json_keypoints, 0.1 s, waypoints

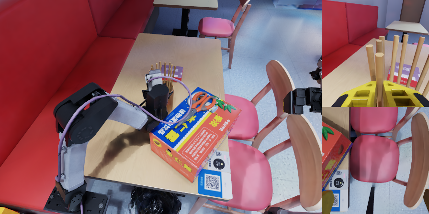R 275 -353 319, 47 0 -88, 2 -100 1, 94. L 463 124 192, 95 30 -3, 31 -95 9, 6. Camera -122 -4 725, 64 11 -76, 16 -99 0
{"right": {"points": [218.0, -352.9, 425.1, 273.8, -296.1, 318.7, 275.9, -410.5, 320.2]}, "left": {"points": [349.2, 87.9, 195.8, 467.4, 112.1, 193.0, 459.5, 136.7, 190.5]}}

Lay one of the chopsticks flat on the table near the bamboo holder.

{"left": {"points": [345.1, 78.1, 257.8, 462.4, 104.8, 254.6, 456.4, 123.8, 252.8]}}
